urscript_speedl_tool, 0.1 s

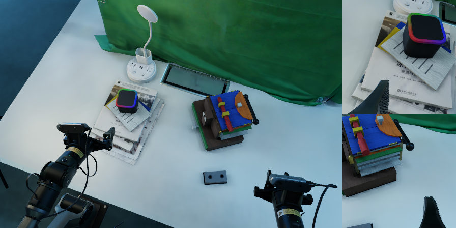R 305 757 154, 16 56 82, 99 -5 -16, 41. L -241 802 313, 23 56 79, 97 -19 -15, 100. Camera 1020, 0 91 42, 100 0 0

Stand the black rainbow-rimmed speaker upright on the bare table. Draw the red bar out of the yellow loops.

speedl(in_tool([0.040, -0.022, 0.062, 0.14, -0.15, -0.08]), a=5) # right
rq_move(154) # right
speedl(in_tool([0.029, 0.015, 0.031, 0.06, -0.18, 0.02]), a=5) # left
rq_move(0) # left
